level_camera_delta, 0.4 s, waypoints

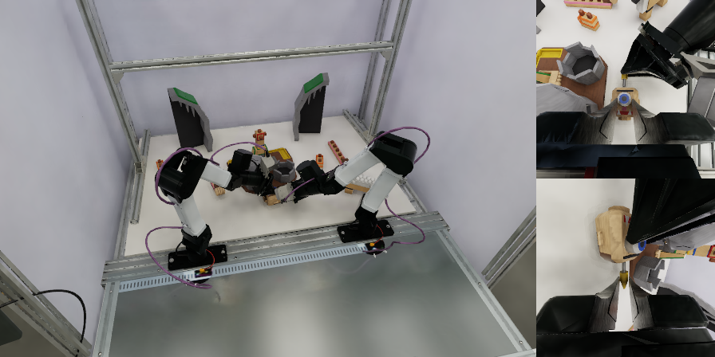R 83 956 944, -66 61 43, -27 -73 63, 15. L 13 924 922, 82 45 35, 38 3 -92, 26. Camera 999, 0 69 73, 100 0 0

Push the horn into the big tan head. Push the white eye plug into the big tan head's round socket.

R494501489499495499485 L496509494497500503474
